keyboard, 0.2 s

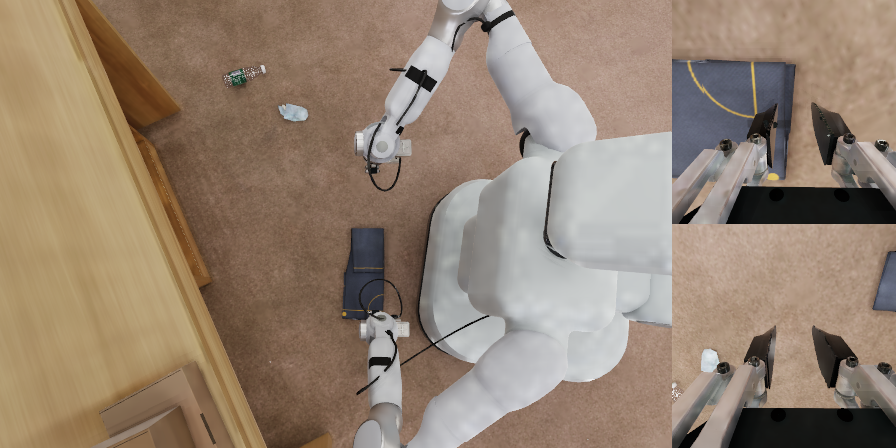R 103 1164 397, -1 99 14, 2 14 -99, 31. L 133 1404 -100, 0 100 -1, -5 -1 -100, 31. Camera 1441, 0 98 18, 100 0 0

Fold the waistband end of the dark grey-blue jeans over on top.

L> d1 f1 w2
